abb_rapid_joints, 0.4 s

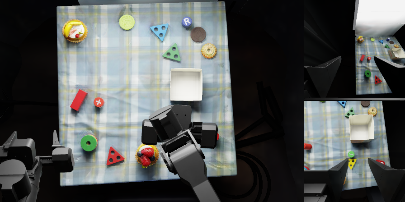R joints 29 106 84 -51 11 30, 376 -82 107, 34 -4 -94, -6 -100 2, 49. L joints 0 70 73 -44 -1 0, 352 254 280, 75 2 -66, 2 -100 0, 86. Camera 377 -13 1353, 5 0 -100, 0 -100 0
T_ROB_R: MoveAbsJ [28.7,106.4,83.8,-50.8,11.1,30.4], vmax, fine, tool0;
T_ROB_R: g_MoveTo 49.3;
T_ROB_L: MoveAbsJ [0.5,69.9,72.6,-43.9,-0.5,-0.2], vmax, fine, tool0;
T_ROB_L: g_MoveTo 85.9;

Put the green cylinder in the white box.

T_ROB_R: MoveAbsJ [30.6,113.9,88.7,-52.3,9.5,33.6], vmax, fine, tool0;
T_ROB_R: g_MoveTo 50.7;
T_ROB_L: g_MoveTo 86.0;
